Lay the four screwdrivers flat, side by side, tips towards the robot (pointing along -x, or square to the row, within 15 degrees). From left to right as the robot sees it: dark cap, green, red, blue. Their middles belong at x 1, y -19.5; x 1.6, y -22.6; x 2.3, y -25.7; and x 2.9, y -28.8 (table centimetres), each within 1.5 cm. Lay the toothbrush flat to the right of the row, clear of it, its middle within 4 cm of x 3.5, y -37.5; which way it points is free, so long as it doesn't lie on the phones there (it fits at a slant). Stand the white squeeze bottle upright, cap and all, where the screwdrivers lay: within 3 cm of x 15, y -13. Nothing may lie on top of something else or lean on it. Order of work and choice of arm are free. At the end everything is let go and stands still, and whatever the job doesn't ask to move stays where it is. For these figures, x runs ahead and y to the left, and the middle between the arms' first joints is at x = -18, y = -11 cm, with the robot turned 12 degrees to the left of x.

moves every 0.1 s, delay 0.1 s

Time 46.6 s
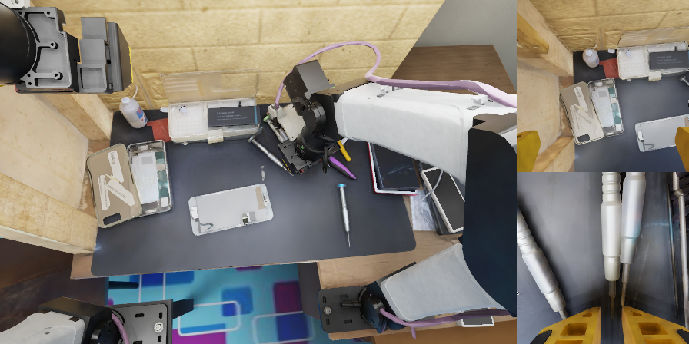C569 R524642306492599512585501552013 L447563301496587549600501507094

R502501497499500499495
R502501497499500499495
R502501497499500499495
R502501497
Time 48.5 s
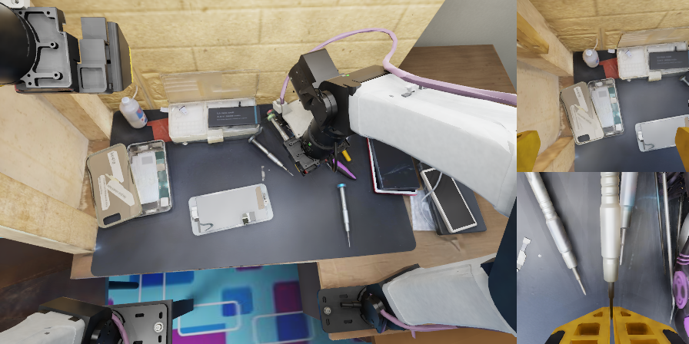C569 R525633303493599510585501552002 L447563301496587549600501507094

R499494504
R499497502
hold
hold
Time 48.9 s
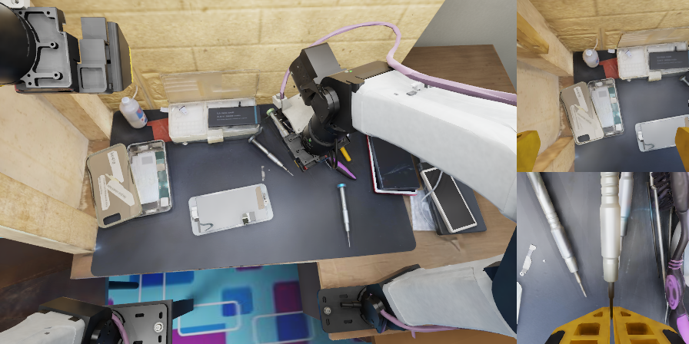C569 R525632304492599512585501552002 L447563301496587549600501507094

hold
R502501486500505500500
R505500472500510500500
R508501458499515500500
R509502452499517500500
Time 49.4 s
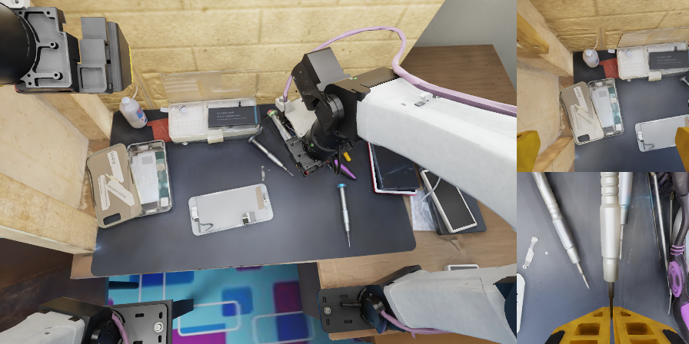C569 R526630299492599514588501547002 L447563301496587549600501507094

R509504455498518499500
R511506455497520499500
R512506454497521499500
R512506455497520498500
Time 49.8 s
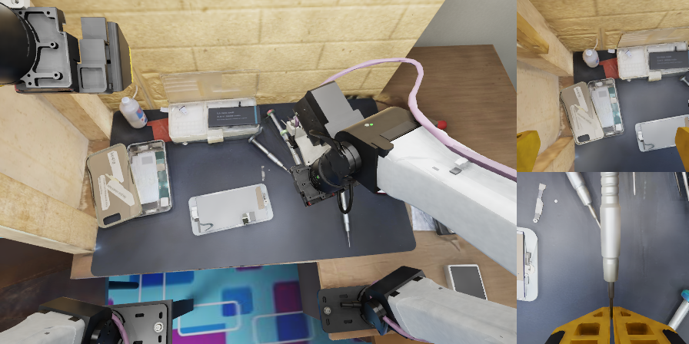C569 R527629285493598516594502533002 L447563301496587549600501507094

R513506454497521498500
R514507453497522497500
R515508456497522497500
R516514459496521496500
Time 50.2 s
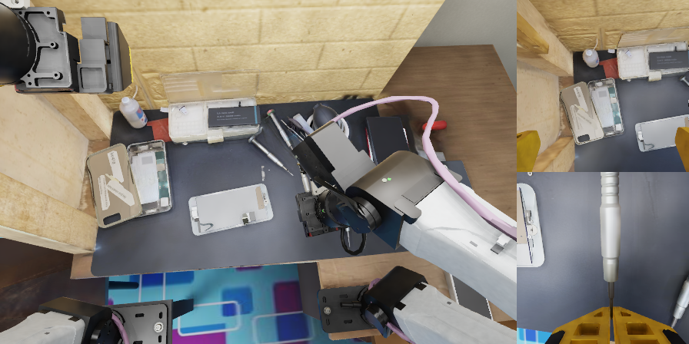C569 R528629271493598517598503519002 L447563301496587549600501507094

R516520465496521496500
R514520475497517496500
R512521484498513496500
R509521492499509496500
